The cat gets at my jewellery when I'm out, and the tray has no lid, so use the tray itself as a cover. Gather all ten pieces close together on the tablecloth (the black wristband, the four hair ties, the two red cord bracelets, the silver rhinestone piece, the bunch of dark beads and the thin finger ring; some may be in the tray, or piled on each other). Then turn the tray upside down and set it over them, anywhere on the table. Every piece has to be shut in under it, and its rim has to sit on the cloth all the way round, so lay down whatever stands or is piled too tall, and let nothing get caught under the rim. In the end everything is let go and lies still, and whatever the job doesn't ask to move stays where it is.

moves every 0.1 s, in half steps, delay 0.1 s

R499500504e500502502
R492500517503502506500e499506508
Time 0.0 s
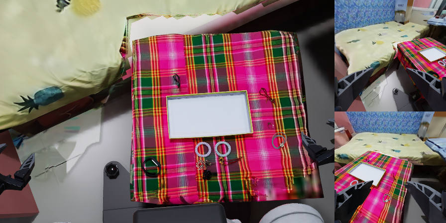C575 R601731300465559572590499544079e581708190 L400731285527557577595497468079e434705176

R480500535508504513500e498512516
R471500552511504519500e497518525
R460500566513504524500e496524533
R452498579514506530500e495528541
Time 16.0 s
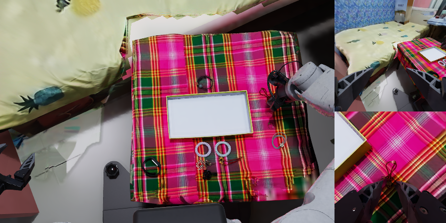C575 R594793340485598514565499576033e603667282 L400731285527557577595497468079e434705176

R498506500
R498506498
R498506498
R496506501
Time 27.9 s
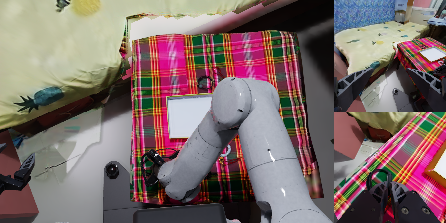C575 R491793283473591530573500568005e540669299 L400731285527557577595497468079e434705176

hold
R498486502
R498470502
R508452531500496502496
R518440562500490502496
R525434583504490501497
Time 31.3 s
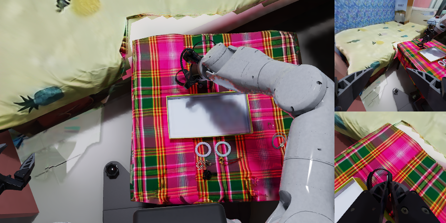C575 R519782359469591526564500577004e571664300 L400731285527557577595497468079e434705176

R498526498
R498530498
R500530498
R502532498
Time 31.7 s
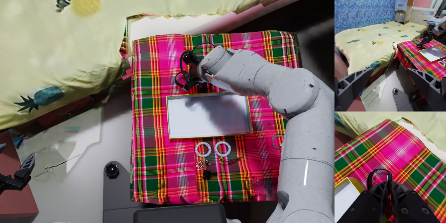C575 R519786359469591526564500577004e569668300 L400731285527557577595497468079e434705176

R502522500
R502518498
R500518500
R500518498
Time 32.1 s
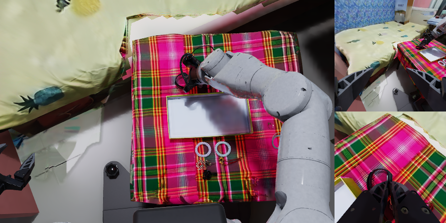C575 R519791359469591526564500577004e567671299 L400731285527557577595497468079e434705176

R502514498
R502508500500500500514
R502504500500500500514
R500502500500500500509
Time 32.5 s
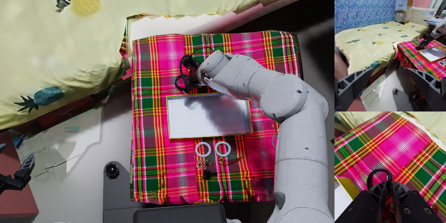C575 R519793359469591526564500577016e566673299 L400731285527557577595497468079e434705176

hold
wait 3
R500484500
R500470500
R505448475500508500509
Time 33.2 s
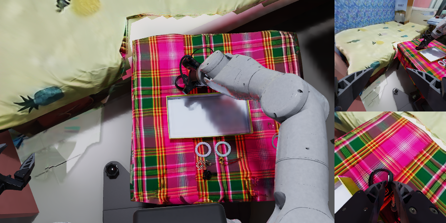C575 R519792358469591526564500577017e568671299 L400731285527557577595497468079e434705176

R509436448500516500509
R503428433500518502505
R501426433500518502500
R499428432498516502500
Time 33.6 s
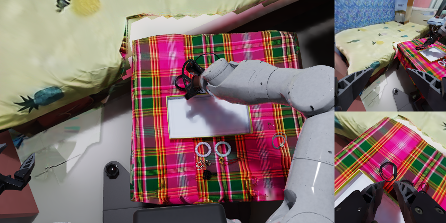C575 R522780348473592530573499568025e578660298 L400731285527557577595497468079e434705176

R502428435500516502500
R502428435500516502500
R501430433501518504500
R497456462503510504500
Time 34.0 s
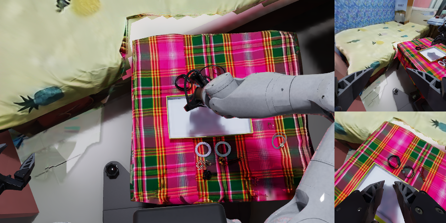C575 R523767334478592533582499558025e588651294 L400731285527557577595497468079e434705176

R494482489
R498494502
R498494502
R498496502
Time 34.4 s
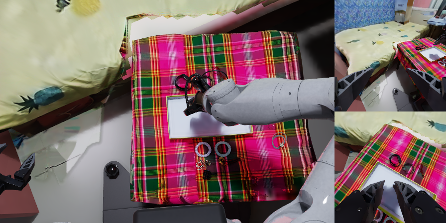C575 R523763330477591534583500556025e592649292 L400731285527557577595497468079e434705176

R498496502
R498496502
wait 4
R504516485500498498500e498508502
R512554442501498496500e500532502
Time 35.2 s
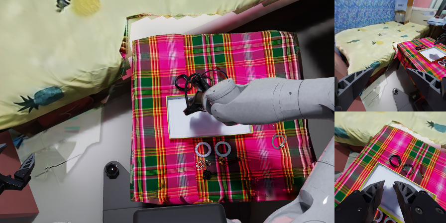C575 R523763331477591535583499556025e592650292 L400731285527557577595497468079e434705176

R524594380499498494500e502560500
R525610325496496497500e505578495
R523594309492498501500e505582489
R517566320488502504500e504570487
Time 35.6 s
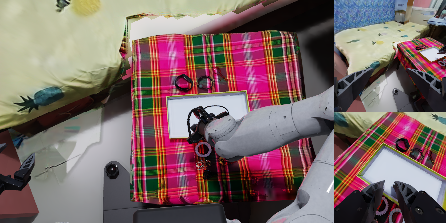C575 R526778309478590538582496557025e592660291 L400731285527557577595497468079e434705176

R512536375490504501500e503548490
R506516439492500501500e501522494
R502506484
R504504497
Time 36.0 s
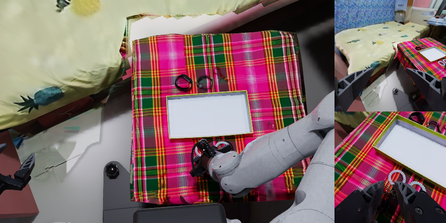C575 R528785289477591534583500556025e593668290 L400731285527557577595497468079e434705176

hold
hold
hold
hold
hold
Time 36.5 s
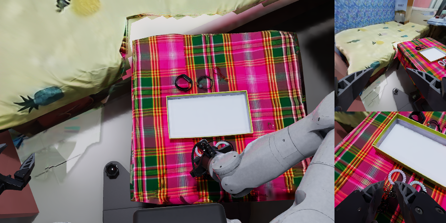C575 R528785288477591533583500556025e593668290 L400731285527557577595497468079e434705176

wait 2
R496510503
R493522507
R493518505
R493518505
R491522507
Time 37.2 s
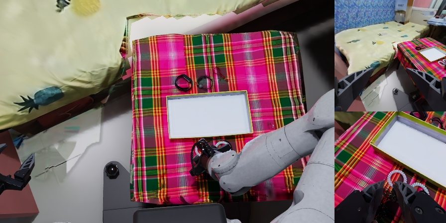C575 R528788290477591533582500557025e591670290 L400731285527557577595497468079e434705176

R493516505
R495516505
R493520507
R493516505
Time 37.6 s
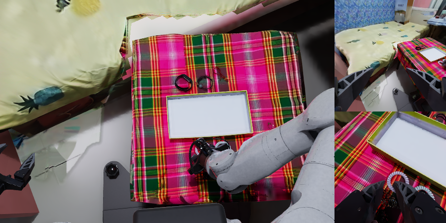C575 R527792291477591533582500557025e589673291 L400731285527557577595497468079e434705176

R494510503
R496506501500502500475
R496502501500502500475
R496500499500500500488
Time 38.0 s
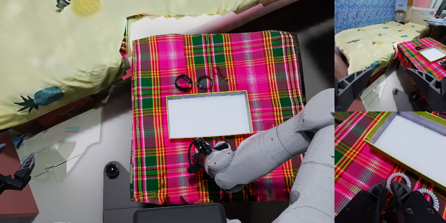C575 R526794292477591534583500556010e588674291 L400731285527557577595497468079e434705176

R496500501500500500493
R498500500500500500493
R498500500500500500493
R498462500
R498424500
R489426522500498502493
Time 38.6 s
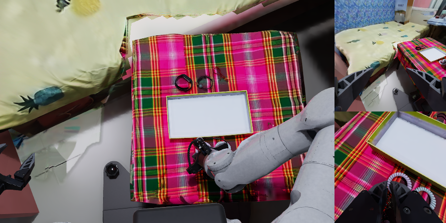C575 R526790291478592533583500556008e589672291 L400731285527557577595497468079e434705176

R485448540500496502493
R481456553502496502493
R479456553502496502494
R486472532
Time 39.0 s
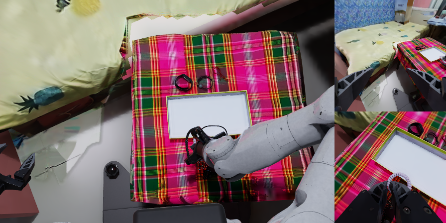C575 R523779298477592532581500558007e592663291 L400731285527557577595497468079e434705176

R496488515
hold
hold
R497500506502498500494e496500503
R487502524504496499494e493504505
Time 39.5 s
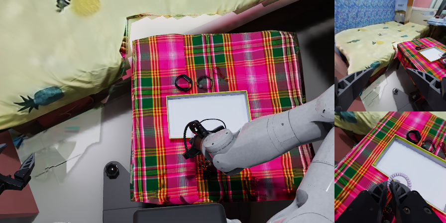C575 R522777301476591533581500559007e591661292 L400731285527557577595497468079e434705176

R474508548506492501494e485512508
R459510572510490503494e477520509
R451512589512488500494e471526512
R441510601512488500494e465532513
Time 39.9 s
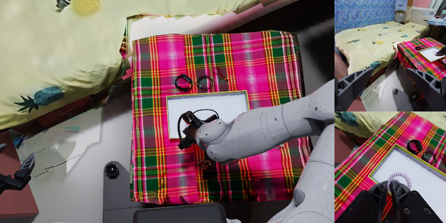C575 R516778312473589536577497564007e588664293 L400731285527557577595497468079e434705176

R436506609512490500494e461536511
R436504613510492501494e457540510
R440504613508496501494e455542508
R448502608e454544504
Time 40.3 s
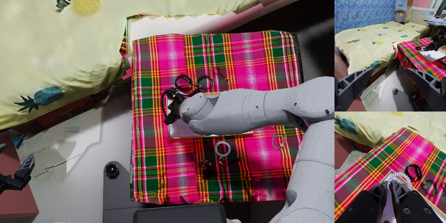C575 R504779335471587540571492570007e580671295 L400731285527557577595497468079e434705176

R456504597e454546502
R469506587498508500494e453544498
R481512571494512501494e455544496
R489516556490512501494e459540493
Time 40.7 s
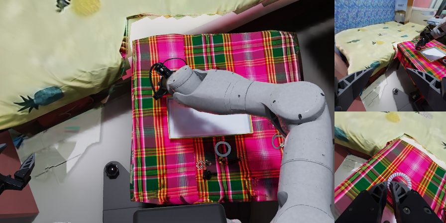C575 R496780354472587541573492568007e571679296 L400731285527557577595497468079e434705176

R501522540488514500494e462538491
R506524527488514502494e466532490
R508524513488512502494e473526492
R509520507490510499494e479520493
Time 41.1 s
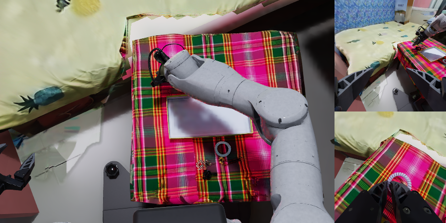C575 R496784362475590536579497562007e564686294 L400731285527557577595497468079e434705176

R504512503494506501494e485512496
R500506500e494506499
hold
hold
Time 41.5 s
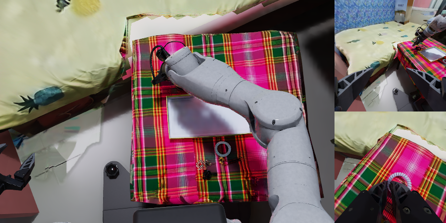C575 R497786362476591533581500559007e561688294 L400731285527557577595497468079e434705176

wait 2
R500512500
R500520500
R502524498
R502524498
R502524498
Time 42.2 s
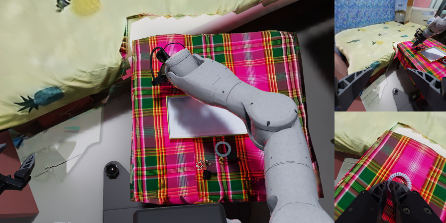C575 R497789363476591533581500559007e559689293 L400731285527557577595497468079e434705176

R502524498
R502518498
R502512498
R500506498500500500514
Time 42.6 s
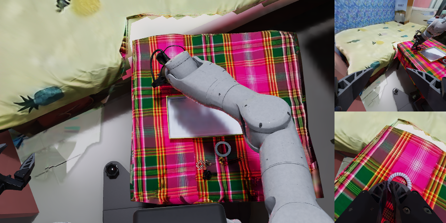C575 R497793363476591533581500559007e557691292 L400731285527557577595497468079e434705176

R502504498500500500514
R500502500500500500509
hold
hold
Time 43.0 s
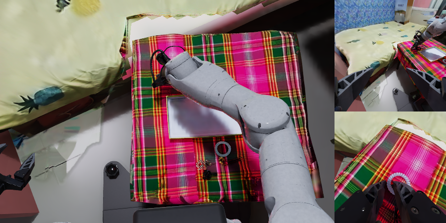C575 R497793363476591533581500559019e557691292 L400731285527557577595497468079e434705176

hold
R502486498
R500472500
R505464493500490500516
R510466485500480500516
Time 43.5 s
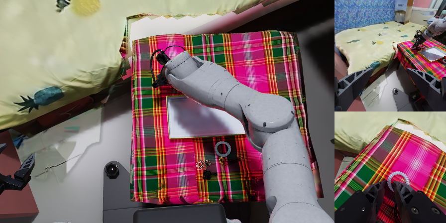C575 R497791361476591532580500560023e560690293 L400731285527557577595497468079e434705176

R517472478500478500508
R517472478502478500500
R511482489502486500500
R504492499
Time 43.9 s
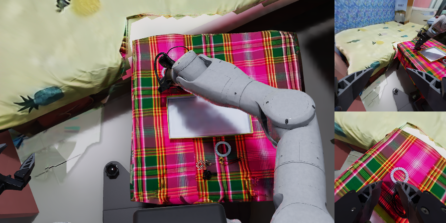C575 R500786357471591529570500571035e568685294 L400731285527557577595497468079e434705176

hold
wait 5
R500496502502496500500e502496502
R504490503510486497500e509486505
R508482503517470494500e521472507
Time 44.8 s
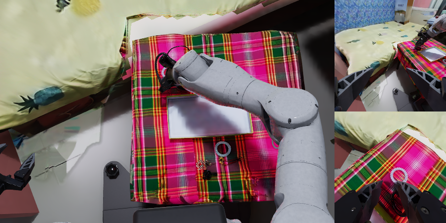C575 R500785357470591529567498574035e570683294 L400731285527557577595497468079e434705176

R513476492523456493500e531458508
R523476477523444491500e540446509
R537486447519434487500e545438506
R553494416512428486500e550432499
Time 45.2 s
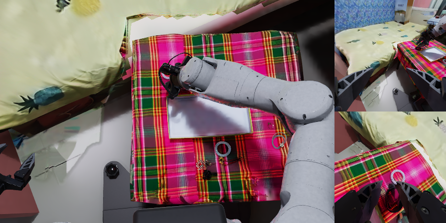C575 R503780353463587532536482591035e577675295 L400731285527557577595497468079e434705176

R573502379502424486500e554430493
R589506353494426487500e555430487
R602506337486432488500e552434483
R606500329478438489500e547442478
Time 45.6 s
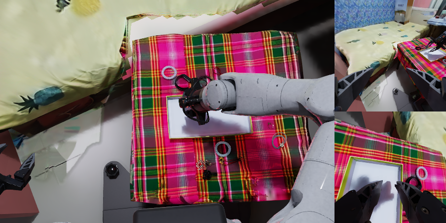C575 R518781326459591509480481596035e587662294 L400731285527557577595497468079e434705176

R600492338477446491500e541450476
R584486360479458493500e535460477
R564486391483470496500e526470482
R538490434490482499500e515482488
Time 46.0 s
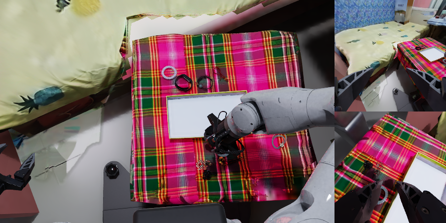C575 R538779291466592478443498582035e595652290 L400731285527557577595497468079e434705176

R515496478496494499500e505492495
R502498498
hold
hold
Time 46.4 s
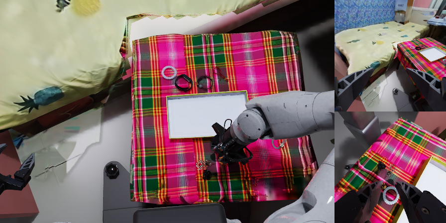C575 R540779288467591476440500580035e597651289 L400731285527557577595497468079e434705176

hold
R496508501
R494514497
R493518495
R493518495
R495516495
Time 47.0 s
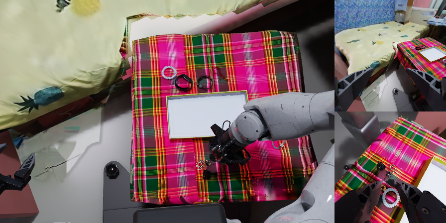C575 R539781287467591476440500580035e596652289 L400731285527557577595497468079e434705176

R495514495
R496510499
R496510499
R496510499
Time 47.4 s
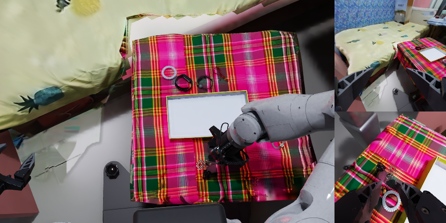C575 R538784286467591476440500580035e594654290 L400731285527557577595497468079e434705176

R496510497
R496510499
R498510498
R498510498
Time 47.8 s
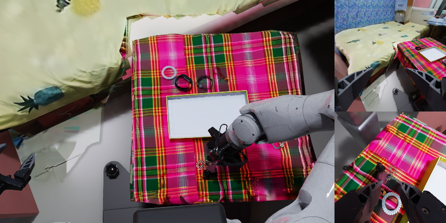C575 R538785286467591476441500580035e594656291 L400731285527557577595497468079e434705176

R496508499
R496508501
R496508501
R496508499
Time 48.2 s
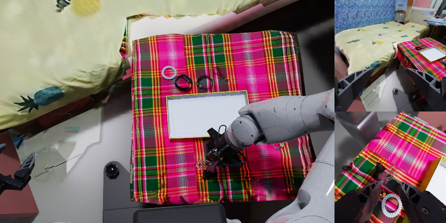C575 R537787286467591476440500580035e593657291 L400731285527557577595497468079e434705176

R496508499
R498510498
R498510498
R498506498
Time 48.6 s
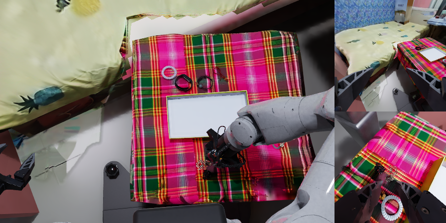C575 R537788285467591476441500580035e592658291 L400731285527557577595497468079e434705176

R498504500
hold
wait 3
R498504500
R496506499
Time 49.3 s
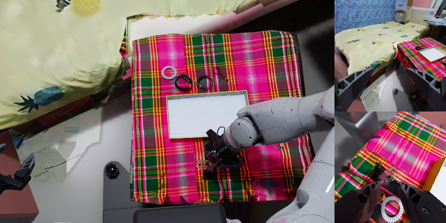C575 R537789285467591476441500580035e592659292 L400731285527557577595497468079e434705176

R498506498
R498508498
R498508498
R496508497
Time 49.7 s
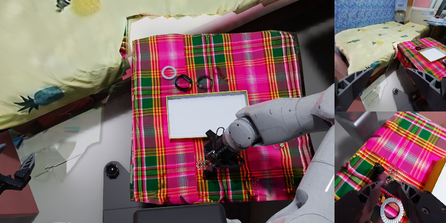C575 R536790285467591476440500580035e591660292 L400731285527557577595497468079e434705176

R496508497
R498504498
R500504498
R498506500
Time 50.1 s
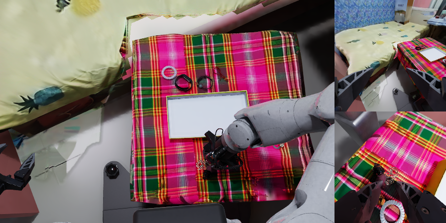C575 R536791284467591476440500580035e591661292 L400731285527557577595497468079e434705176

R498508498
R496508499
R497508496
R497506496
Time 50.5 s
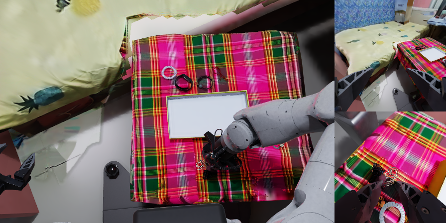C575 R535793284467591476440500580035e590662293 L400731285527557577595497468079e434705176

R498506498
R498504500
R498504498
R498504498
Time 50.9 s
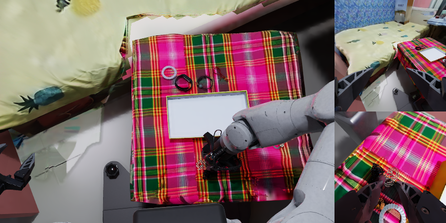C575 R535794284467591476440500580035e589663293 L400731285527557577595497468079e434705176

R498506498
R498506500
R498504498
R498504498
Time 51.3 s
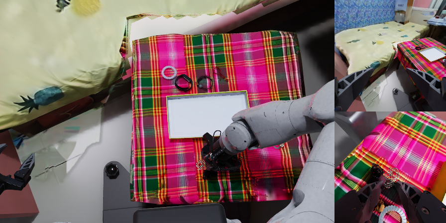C575 R535795284467591476440500580035e589664293 L400731285527557577595497468079e434705176

R500500500
hold
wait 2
R500500500500500500465
R500500500500500500465
